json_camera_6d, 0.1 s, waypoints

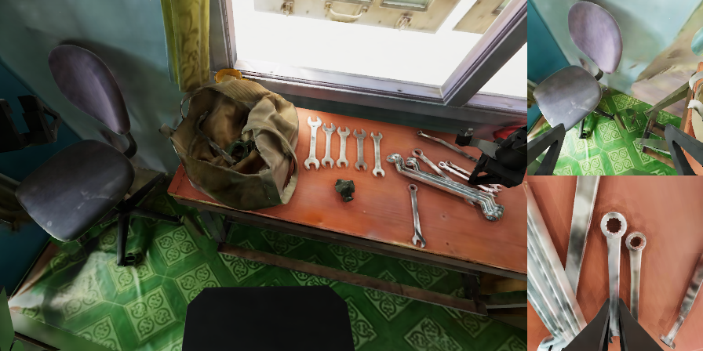R 509 10 564, -1 49 87, 64 -67 38, 8. L -394 -86 381, -18 -32 93, 97 -19 12, 99. Base. Camera 501, 1 -50 -87
{"right": {"position": [0.509, 0.010, 0.564], "rotation": [-0.772, -0.559, 0.302, 0.635, -0.670, 0.385], "gripper": 0.008}, "left": {"position": [-0.394, -0.086, 0.381], "rotation": [-0.140, -0.927, -0.347, 0.974, -0.193, 0.122], "gripper": 0.099}, "base": [0.000, 0.000, 0.000]}

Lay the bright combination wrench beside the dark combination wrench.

{"right": {"position": [0.508, 0.010, 0.559], "rotation": [-0.773, -0.558, 0.302, 0.634, -0.667, 0.391], "gripper": 0.000}, "left": {"position": [-0.395, -0.086, 0.381], "rotation": [-0.152, -0.926, -0.345, 0.970, -0.207, 0.128], "gripper": 0.099}, "base": [0.000, 0.000, 0.000]}
